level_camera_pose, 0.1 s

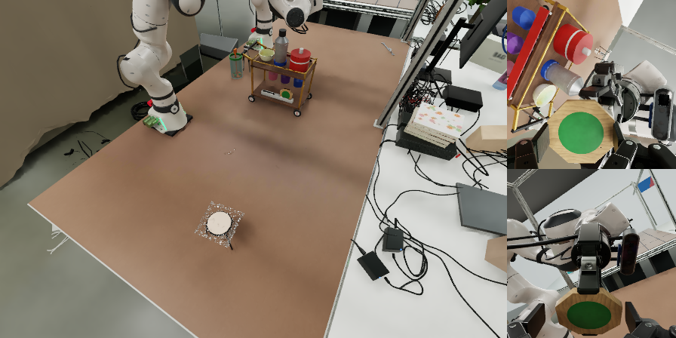R 258 324 1300, 28 3 96, 85 46 -26, 88. L 261 330 1304, -45 34 -82, 29 -82 -50, 70. Camera 780, -1 80 60, 100 1 0
R565581575528503596585546474088 L565582576455534418529418450070

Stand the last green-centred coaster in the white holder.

R565582576529504596584547473088 L565582576455534418529418450030
